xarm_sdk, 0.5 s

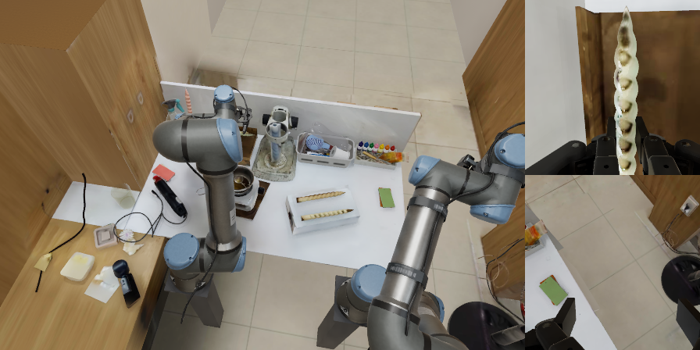R 286 -561 416, 40 -26 -88, -55 -84 0, 88. L 643 286 69, 25 0 -97, -97 1 -25, 18. Camera -382 -25 1265, 56 9 -82, 17 -99 0
right.set_servo_cartesian([286.4, -561.1, 415.7, -179.9, -28.2, -33.4])
right.set_gripper_position(850)
left.set_servo_cartesian([642.8, 285.7, 68.7, -165.3, 0.3, -90.7])
left.set_gripper_position(173)

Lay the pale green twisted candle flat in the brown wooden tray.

left.set_servo_cartesian([644.5, 286.1, 52.2, -165.4, 0.3, -90.7])
left.set_gripper_position(1)
